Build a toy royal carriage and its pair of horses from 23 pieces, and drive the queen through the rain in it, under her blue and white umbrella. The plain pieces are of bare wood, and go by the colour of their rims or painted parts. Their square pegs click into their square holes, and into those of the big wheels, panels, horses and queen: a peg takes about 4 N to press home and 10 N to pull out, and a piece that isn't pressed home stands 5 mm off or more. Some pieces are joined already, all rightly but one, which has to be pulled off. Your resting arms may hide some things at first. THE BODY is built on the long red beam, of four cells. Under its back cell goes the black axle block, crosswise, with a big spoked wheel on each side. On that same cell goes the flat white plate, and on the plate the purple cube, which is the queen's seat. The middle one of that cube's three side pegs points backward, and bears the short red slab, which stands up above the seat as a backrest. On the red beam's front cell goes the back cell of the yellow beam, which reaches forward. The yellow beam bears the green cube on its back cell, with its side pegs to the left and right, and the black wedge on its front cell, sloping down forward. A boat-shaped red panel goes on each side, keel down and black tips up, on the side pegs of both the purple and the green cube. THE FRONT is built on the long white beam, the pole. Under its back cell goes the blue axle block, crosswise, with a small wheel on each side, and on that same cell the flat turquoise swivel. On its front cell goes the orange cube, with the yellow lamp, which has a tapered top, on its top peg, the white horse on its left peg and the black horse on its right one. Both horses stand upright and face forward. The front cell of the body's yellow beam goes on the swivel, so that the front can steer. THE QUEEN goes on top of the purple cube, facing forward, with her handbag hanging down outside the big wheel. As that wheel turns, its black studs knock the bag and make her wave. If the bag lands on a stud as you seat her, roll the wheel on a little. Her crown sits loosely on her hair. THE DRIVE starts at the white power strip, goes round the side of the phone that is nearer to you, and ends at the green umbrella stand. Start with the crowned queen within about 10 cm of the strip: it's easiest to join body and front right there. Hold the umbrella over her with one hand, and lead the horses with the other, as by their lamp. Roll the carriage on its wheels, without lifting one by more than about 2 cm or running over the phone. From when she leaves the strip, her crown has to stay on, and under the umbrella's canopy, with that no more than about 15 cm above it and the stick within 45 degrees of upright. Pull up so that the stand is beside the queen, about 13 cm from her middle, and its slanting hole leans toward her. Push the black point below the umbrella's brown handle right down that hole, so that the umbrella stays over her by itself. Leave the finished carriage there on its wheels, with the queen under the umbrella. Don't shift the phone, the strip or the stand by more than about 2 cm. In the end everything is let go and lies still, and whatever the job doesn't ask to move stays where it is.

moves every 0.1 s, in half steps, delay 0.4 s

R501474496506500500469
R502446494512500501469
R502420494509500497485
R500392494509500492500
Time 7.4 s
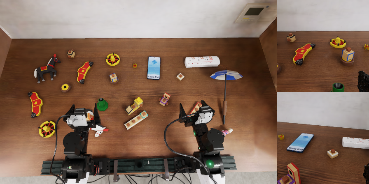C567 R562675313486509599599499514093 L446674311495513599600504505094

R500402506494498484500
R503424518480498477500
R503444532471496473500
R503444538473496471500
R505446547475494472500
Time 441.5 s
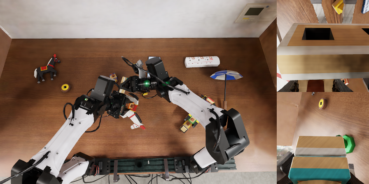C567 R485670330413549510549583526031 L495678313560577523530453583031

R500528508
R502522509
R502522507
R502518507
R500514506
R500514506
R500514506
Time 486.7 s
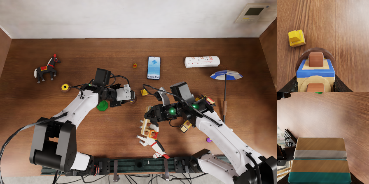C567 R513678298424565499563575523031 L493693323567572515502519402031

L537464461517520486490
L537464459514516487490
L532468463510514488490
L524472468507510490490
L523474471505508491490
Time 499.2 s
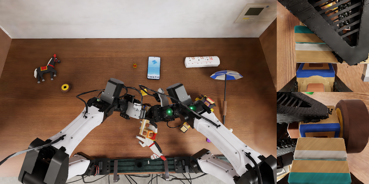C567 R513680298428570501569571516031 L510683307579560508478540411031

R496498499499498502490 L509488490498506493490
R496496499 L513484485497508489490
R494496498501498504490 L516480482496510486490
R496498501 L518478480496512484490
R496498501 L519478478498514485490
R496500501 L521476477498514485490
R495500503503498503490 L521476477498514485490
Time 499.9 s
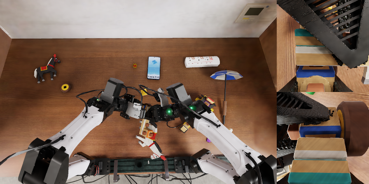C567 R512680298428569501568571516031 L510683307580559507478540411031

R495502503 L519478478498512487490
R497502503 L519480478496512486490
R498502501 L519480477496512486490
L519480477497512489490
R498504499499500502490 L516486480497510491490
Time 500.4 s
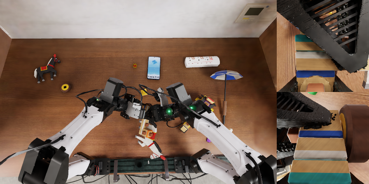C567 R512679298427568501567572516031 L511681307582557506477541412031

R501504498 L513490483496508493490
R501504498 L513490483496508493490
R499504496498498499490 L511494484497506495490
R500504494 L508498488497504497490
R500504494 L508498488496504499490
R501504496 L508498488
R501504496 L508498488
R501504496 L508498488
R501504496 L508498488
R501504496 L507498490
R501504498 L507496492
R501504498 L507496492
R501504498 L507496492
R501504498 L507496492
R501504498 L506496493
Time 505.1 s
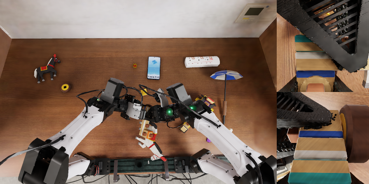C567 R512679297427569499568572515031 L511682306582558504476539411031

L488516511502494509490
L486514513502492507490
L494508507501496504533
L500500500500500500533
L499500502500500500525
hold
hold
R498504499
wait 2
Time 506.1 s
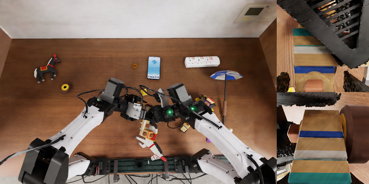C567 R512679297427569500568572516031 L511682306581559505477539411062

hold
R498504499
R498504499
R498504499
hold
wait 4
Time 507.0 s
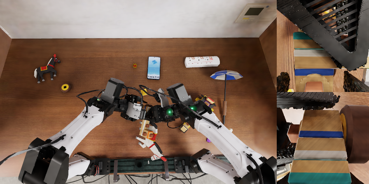C567 R512679297428569499568572515031 L511682306581558504476539411062

hold
L477484500502498499520
L455468497504496495520
L437460517504488499509
L436452533506484502500
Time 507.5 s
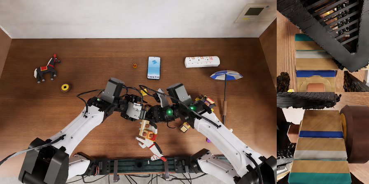C567 R512679297427568499568572515031 L511682306581558504476539411062

L444460540505486504500
L448472549500482508500
L446486557494476513500
L456498550494478513500
L449508552489474516500
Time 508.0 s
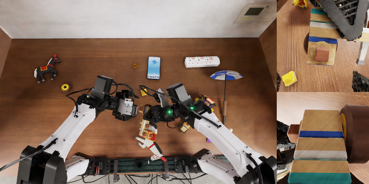C567 R512679297427568499567572515031 L501678309580560508484533407082

L442512554484470518500
L448512547487472515500
L444514548485470516500
L436514548482466518500
L443514544485470516500
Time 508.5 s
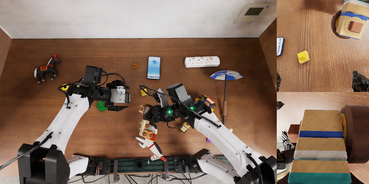C567 R512679297427568499567572515031 L491674319574565515496528404082

R495490517504496499490 L440516541484468518500
R490480535513490498490 L433518543482466518500
R487474538515490498490 L441516539485470516500
R484462554525486499490 L435520537483468516500
R483460564530482498490 L429520537480466517500
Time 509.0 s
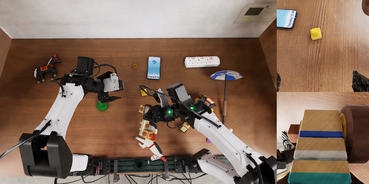C567 R512679297427569499568572515031 L481675328565573521511519402082

R487466559528484498490 L437518531483470516500
R488468563530482496490 L431520530483468516500
R486468567533480495490 L424522530482464518500
R488472563531484495490 L432520526485468516500
R490474564533482495490 L426522524482466518500
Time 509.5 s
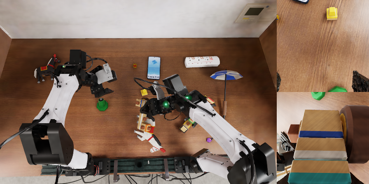C567 R508675306428569499566570528031 L468678338553581525531509405082

R488474567533480493490 L420524524480464517500
R490478562529482494490 L429522521485468516500
R493480558529484494490 L424526517483466516500
R494482555529484494490 L418524515482464518500
R495482551524486495490 L427522514485468516500
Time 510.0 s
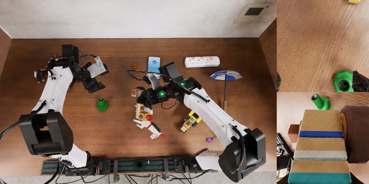C567 R505672315429570500563564543031 L458680343543587525546503411082

R498484543522488496490 L422526510482466518500
R501486538520490496490 L418526509480464517500
R503486532518494497490 L425526507483468516500
R503488524514496496490 L419528505482466518500
R506490516509498497490 L414528502482466518500
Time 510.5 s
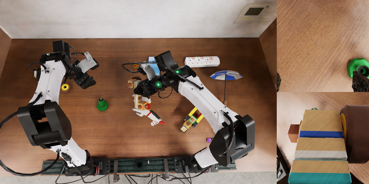C567 R502670325430571502559556558031 L444683347531592524563499422082

R504490514507500496490 L423526500485468516500
R505490512507500498490 L418530497482466518500
R504490514505500497490 L416532494482464520500
R505490512505500497490 L424530496484468518500
R505490512507502498490 L418534488482466518500
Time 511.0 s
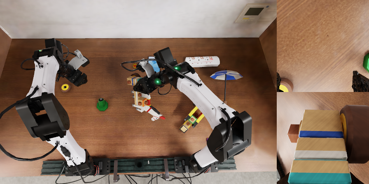C567 R501669328430572503557553563031 L430687350520596520577497437082

R505490512507502498490 L419534486482468518500
R505490512507502498490 L421534485482468518500
R505490512507502498490 L444526485487476515500
R505490512507502498490 L456526487490482514500
R505490512507502498490 L462526487490484512500
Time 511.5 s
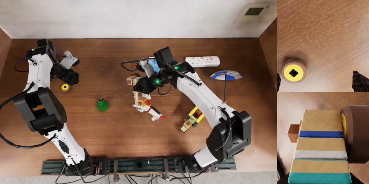C567 R501669328431572503557552563031 L417693351510599514588498453082

R505490512507502498490 L462532487490484512500
R503490509 L464532489491486510500
R502490507 L467526490493488510500
R503490505 L476524491493492508500
R501490504 L481524494496494507500
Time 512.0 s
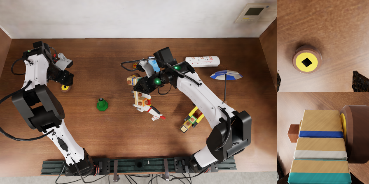C567 R502669329431572504558552563031 L408697349503600509594500465082

R501490504 L485528494496494507500
R501490504 L486532490494496507500
R501492502 L491534483492496506500
R501492502 L494534479491496503500
R501492502 L494530477489496503500
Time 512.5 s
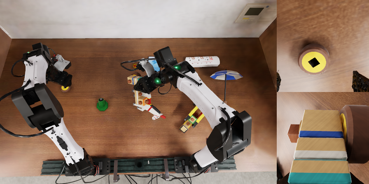C567 R502669329432573505558550564031 L405700350501600508595502469082

R501492502 L493526481491496503500
R501492502 L493524481491496503500
R501492502 L493522481491496503500
R499492502 L493522481491496503500
R499492502 L491522481491496503500
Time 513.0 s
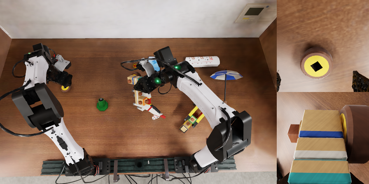C567 R502669329432573505558550564031 L405701350500600509595503469082

R500494500 L491522481491496503500
R500494500 L493522481491498503500
R500494500 L493522481491498503500
R500494500 L493522481491498503500
R500494500 L493522481491498503500
R500496500 L493520481493498504500
R500496500 L494518484493498504500
L495512490495498503500
R500496500 L495508494
R500496500 L495508494
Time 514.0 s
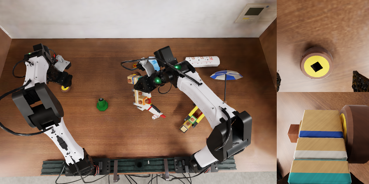C567 R502669330432573506558550564031 L405702350500600508595503469082

L495506494
L495506494
L495506494
L497506495
L497506495
L497506495
L497506497
L497506495
L497506497
L497504497
L497504497
L499504498
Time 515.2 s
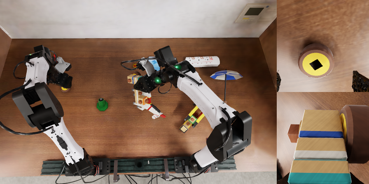C567 R502668330431573506558550564031 L404704348499600506595503470082

L497504497
L499504498
L497504497
L499504498
L499504498
L499504498
L499520498496496501500
L499534498494492498500
L499538498494492498500
L499534498494492498500
L499526498496494499500
L498524499498494499500
L498522499
L499516498498496499500
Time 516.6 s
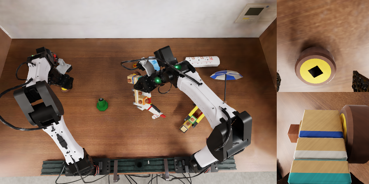C567 R502668330431573506558550564031 L404708348500600503596501472082

L499516496496496499500
L499518498496496499500
L499518498496496499500
L498510499
L498502501
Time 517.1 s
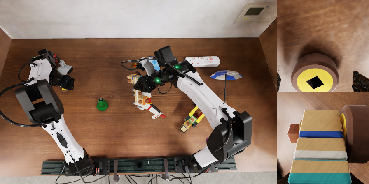C567 R502668330431573506558550564031 L404712348500600502597500475082

L497498503
L497498503
L497498503
L497496503
L497498503
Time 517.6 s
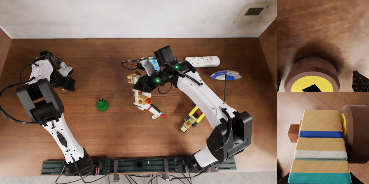C567 R502668330431573506558550564031 L404715348501600499597499476082

L497498503
L497496503
L497498503
L497498503
L497498503
L497498503
L497496503501498502460
L497496503501498502460
L497498503501500502460
L497498503502500501460
L497498503502500501460
L499498504502500501460
L499498504
L499498504
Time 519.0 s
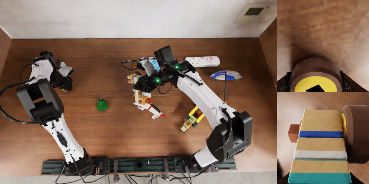C567 R502668330431573506558550564031 L404715348501600499597499477051

L499496502
L499496504
L499498502
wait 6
L500470500504500501490
L500442500507500504490
L519410508515514505490
L538376520524526505490
L556366523530538505490
L576378525530548503490
L589400516529552500490
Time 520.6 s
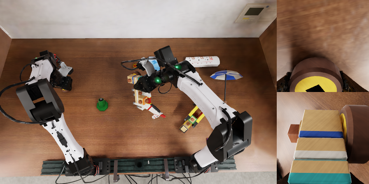C567 R502668330431573506558550564031 L404714348500600500597500477051

L588414512527554500490
L587416509529554502490
L588414507530554503490
L589416503532554503490
L588418499532554503490
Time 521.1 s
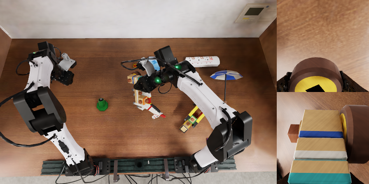C567 R502668330431573506558550564031 L413695350499599515590507458051

L588422493530556503490
L589426489530556505490
L587430486532556505490
L589432482532554505490
L588434478532554505490
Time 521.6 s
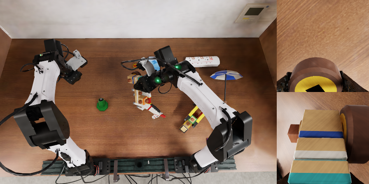C567 R502668330431573506558550564031 L427683351504595532574519435051

L586436475531554507490
L585440473531554507490
L584442471531554507490
L583446466533552508490
L584448464533552508490
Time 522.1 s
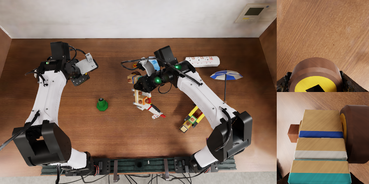C567 R502668330431573506558550564031 L442674348512588546551534421051

L583450460533552508490
L581452457533552508490
L578456454533552510490
L576458454535552510490
L575462451535550508490
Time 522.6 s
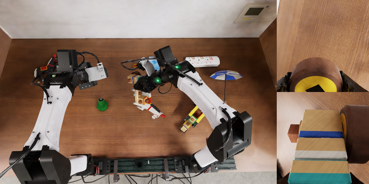C567 R502668330431573506558550564031 L455666343522579557524552418051

L575466449535550508490
L574468449535550508490
L572470448536548511490
L572476446536548511490
L567480449535544510490
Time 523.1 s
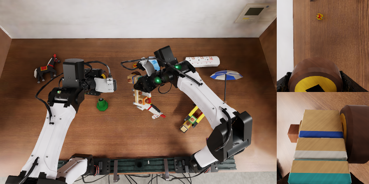C567 R502668330431573506558550564031 L469660335537567565496571429051

L551484461525534507490
L545492476519526506490
L543498488516522503490
L541502489514520502490
L534504489510516503490
